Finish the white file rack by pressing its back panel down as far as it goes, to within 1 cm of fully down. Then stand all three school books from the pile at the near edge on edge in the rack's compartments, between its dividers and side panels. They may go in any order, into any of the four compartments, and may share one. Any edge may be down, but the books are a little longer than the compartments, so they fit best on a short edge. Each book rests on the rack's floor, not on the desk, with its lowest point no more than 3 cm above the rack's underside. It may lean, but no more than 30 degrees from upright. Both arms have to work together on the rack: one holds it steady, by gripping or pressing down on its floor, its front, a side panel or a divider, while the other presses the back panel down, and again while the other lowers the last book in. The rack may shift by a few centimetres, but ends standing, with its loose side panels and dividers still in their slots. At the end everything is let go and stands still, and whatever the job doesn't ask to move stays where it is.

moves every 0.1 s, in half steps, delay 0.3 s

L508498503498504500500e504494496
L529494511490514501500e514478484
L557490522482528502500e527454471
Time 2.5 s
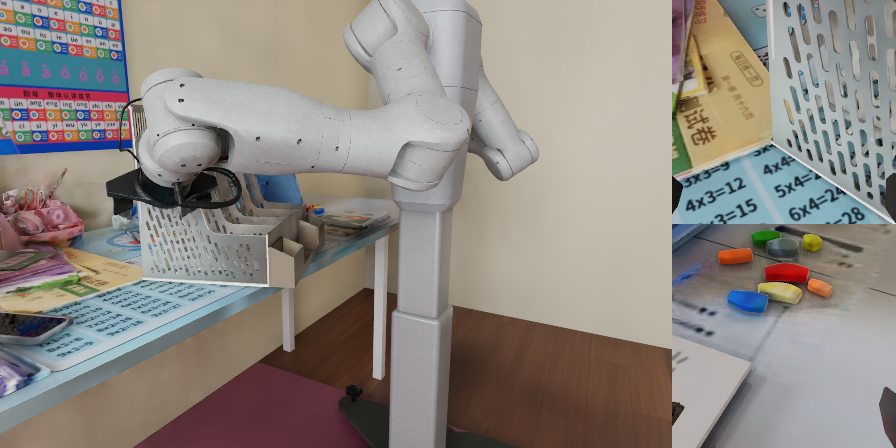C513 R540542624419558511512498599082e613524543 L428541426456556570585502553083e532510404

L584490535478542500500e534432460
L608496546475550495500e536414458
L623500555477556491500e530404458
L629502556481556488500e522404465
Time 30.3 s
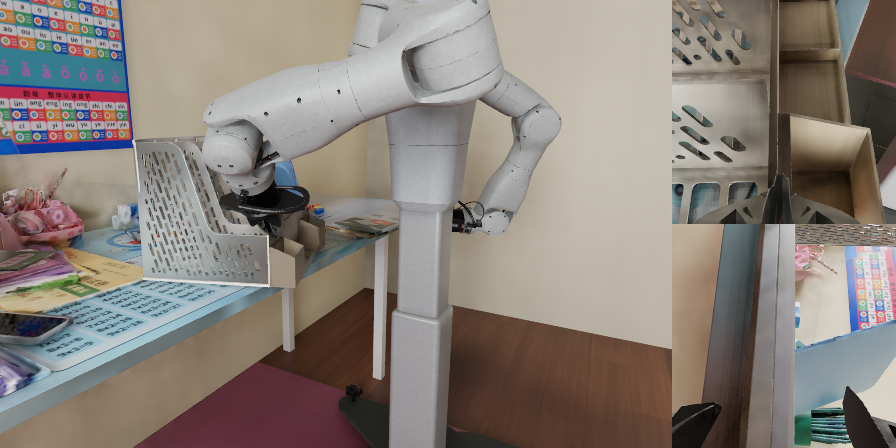C513 R549575571401500487500400500054e633503555 L472557455510573568599500485004e537482392

R500500500500500500460
R500500500500500500460
R500500500500500500479
R500500500500500500489
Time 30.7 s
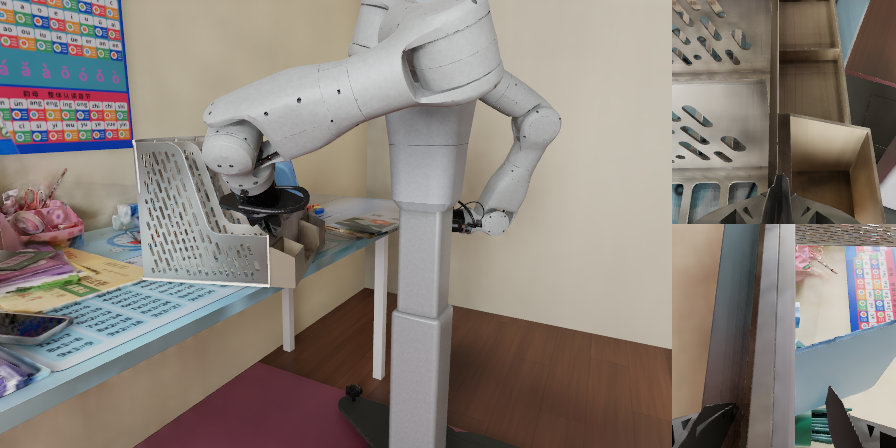C513 R550575571401500487500400500031e633503555 L472557455510573568599500485004e537482392

R500500500500500500490
R500500500500500500490
R501454512
R505408526
R504428518
R500474502
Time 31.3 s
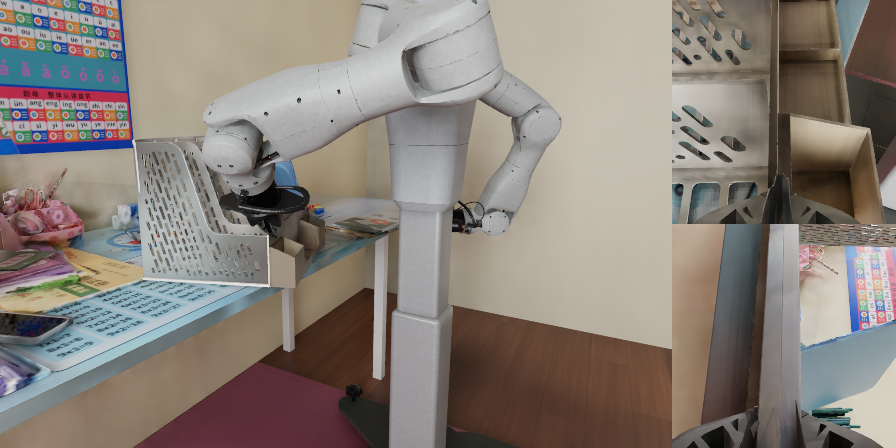C513 R550574571401500487500400500012e633502555 L472557455510573568599500485004e537482392

R500496498
R500496500
R498496500
R498496500
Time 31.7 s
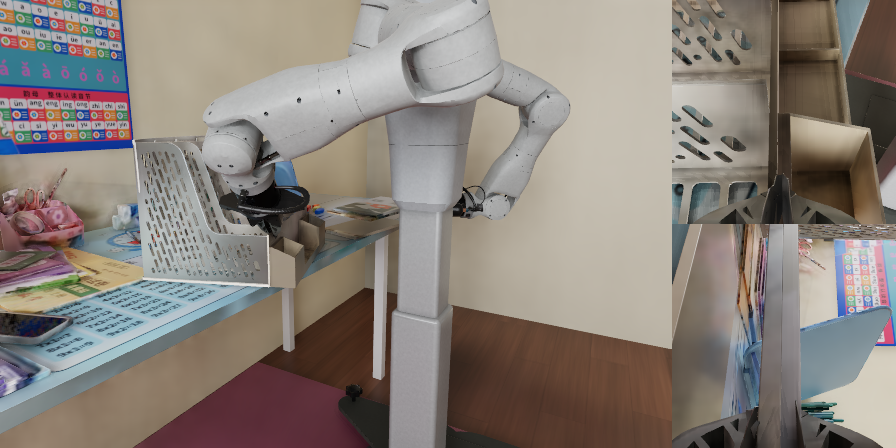C513 R550564574401500487500400500011e638493557 L472557455510573568599500485004e537482392

R498496500
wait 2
R475460495505488493490
R450422487509474487490
R438398483511466489490
R439402481513464489490
R437402479515464490490
R437402479515466494490
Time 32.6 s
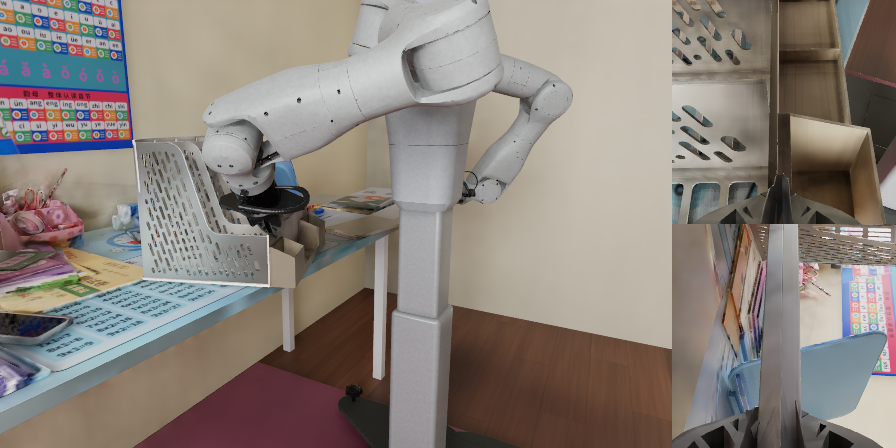C513 R544555573403507475494400496011e640484561 L472557455510573568599500485004e537482392

R439404479516466496490
R439406479518464496490
R439406477520464498490
R439406477520466502490
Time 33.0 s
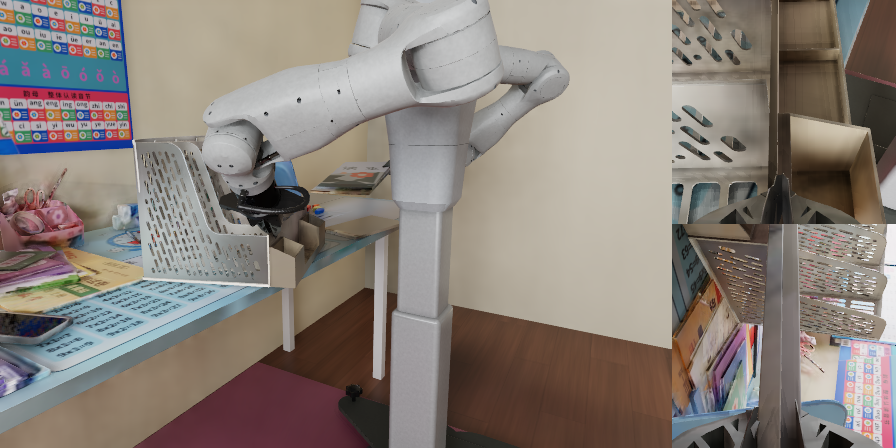C513 R531535569413517453489402484011e640473569 L472557455510573568599500485004e537482392

R437408475523468504490e460480577
R437410473525468505490e449474586
R440414466525468505490
R440412466527472505490
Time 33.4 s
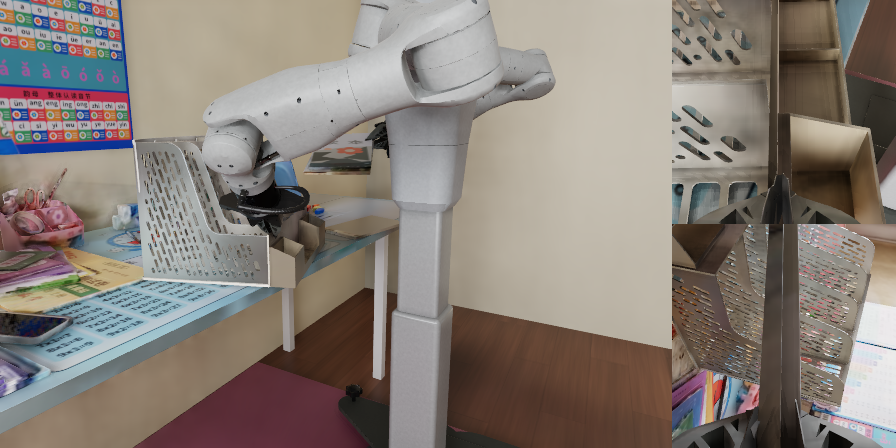C513 R518516564427526436493405470011e635471580 L472557455510573568599500485004e537482392

R439412463529476509490
R439412461531478511490
R439414457533484508490
R439414455535488510490
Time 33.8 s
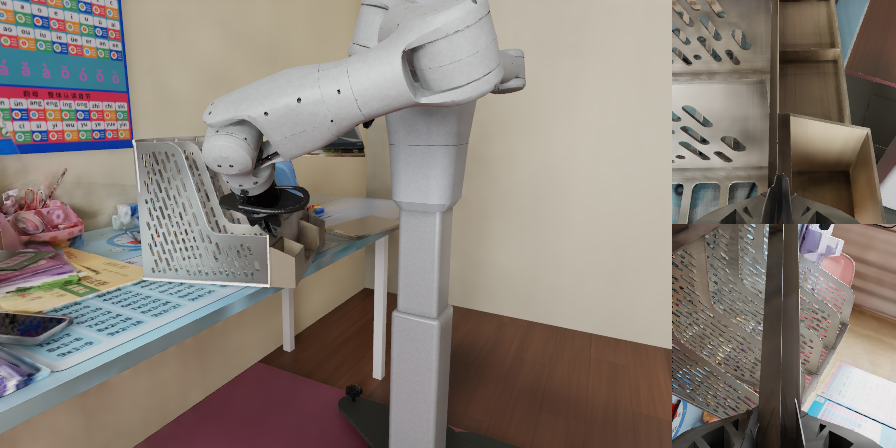C513 R506498557441536428503412453011e622468597 L472557455510573568599500485004e537482392

R440416452537494510490
R440416452539500510490
R442418452539506508490
R446422452537510508490
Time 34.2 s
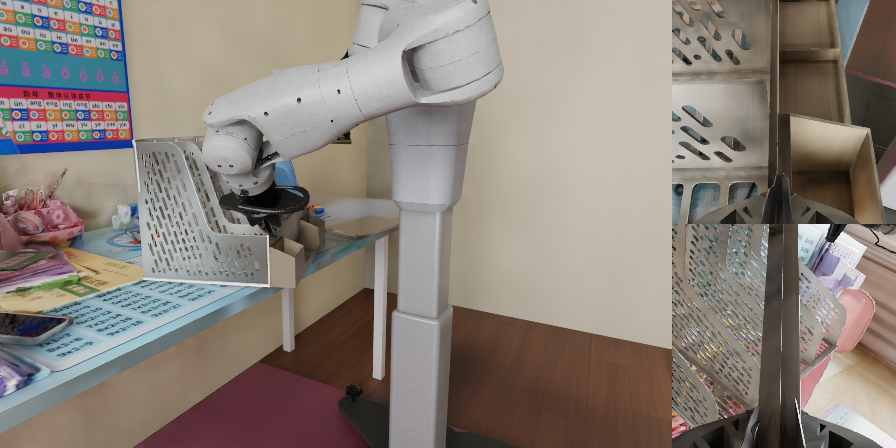C513 R494482547447551432513425435011e603464610 L472557455510573568599500485004e537482392

R451426455537512506490
R453430457537514504490
R453432459537516504490
R455436459535518504490
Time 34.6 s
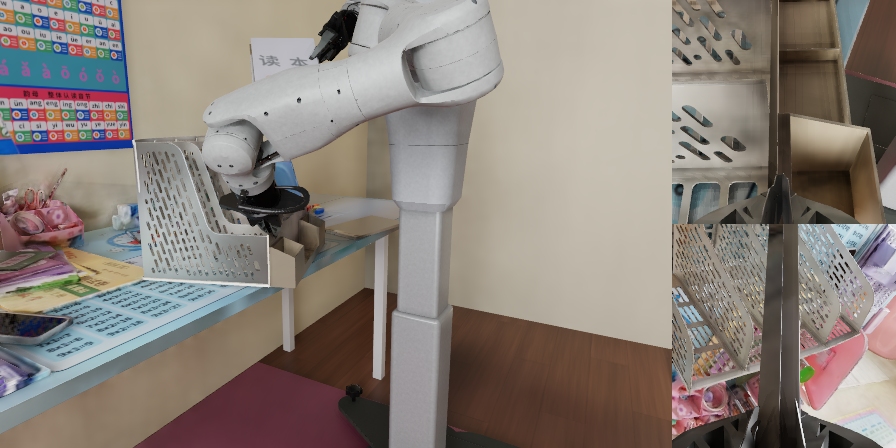C513 R483467536443565450511446417011e579451615 L472557455510573568599500485004e537482392

R457438461534520502490
R460440462534520500490
R460440464532520500490e469388387
R460440466532522500490e488394373
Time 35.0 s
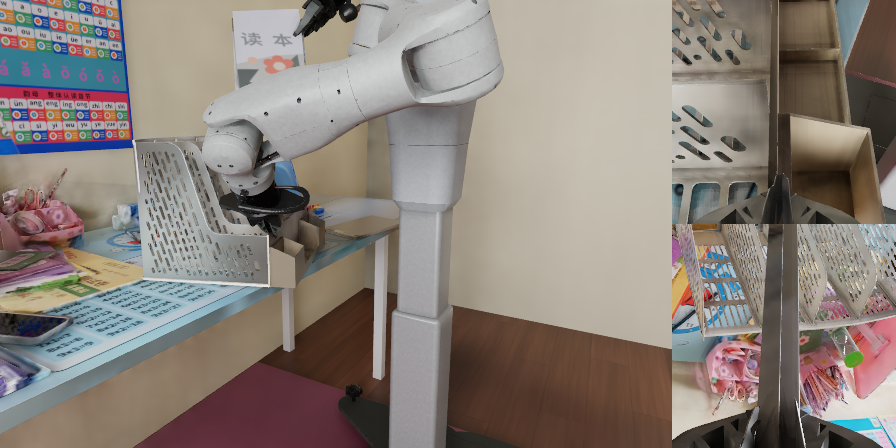C513 R475456526439575475501469405011e558429605 L472557455510573568599500485004e537482392

R472456487521516504490
R488480501507506505490
R495492509
R495492507
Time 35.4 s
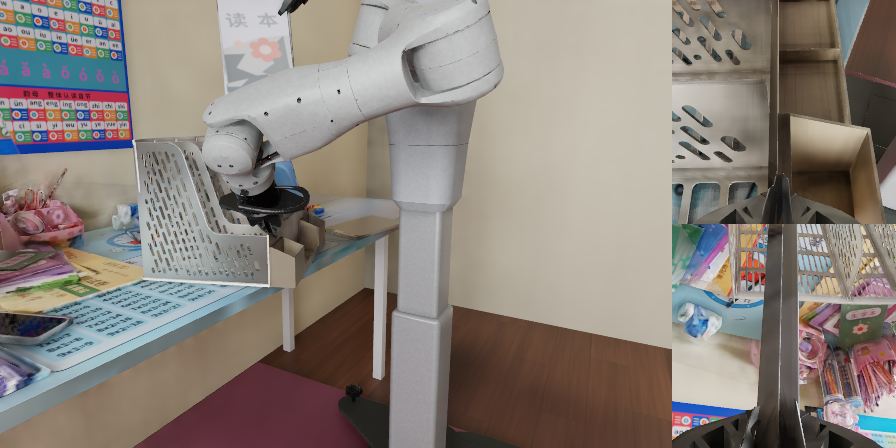C513 R468447518439579499489491401011e550410585 L472557455510573568599500485004e537482392

R495492507
R495492507
R497494506
R498496504
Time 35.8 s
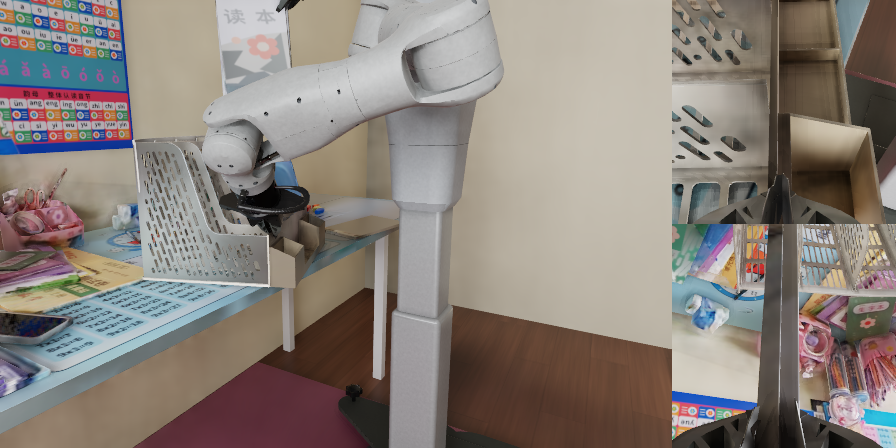C513 R468446518438579501488492401011e550408583 L472557455510573568599500485004e537482392

R498496504
R500498502
hold
hold
